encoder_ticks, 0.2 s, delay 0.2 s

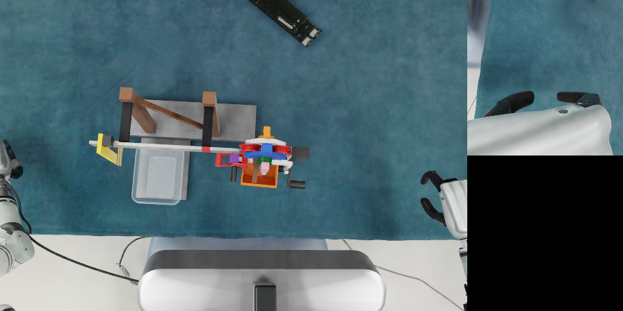R joints -1 -59 12 -95 84 -72 177, 324 -380 188, 31 43 -85, 92 8 38, 29, tips 2 103 111, -9 126 137, -14 82 80, -29 82 69, -48 84 66. L joints -42 -77 14 -69 19 53 13, 408 533 46, 13 -21 -97, 85 52 0, 23, tips -5 98 110, 14 117 136, 14 82 75, 29 81 63, 47 85 58. Camera 218 13 1135, 19 0 -98, 0 -100 0
2033,1372,2189,965,3005,1224,4061,29,2,103,111,-9,126,137,-14,82,80,-29,82,69,-48,84,66,1568,1175,2204,1258,2266,2651,2195,23,-5,98,110,14,117,136,14,82,75,29,81,63,47,85,58

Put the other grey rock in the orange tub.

2033,1372,2189,965,3005,1224,4061,36,2,103,110,-9,126,137,-14,82,80,-29,82,69,-48,84,66,1575,1239,2290,1076,2509,2812,2242,4,-5,98,110,14,117,136,14,82,75,29,81,63,47,85,58
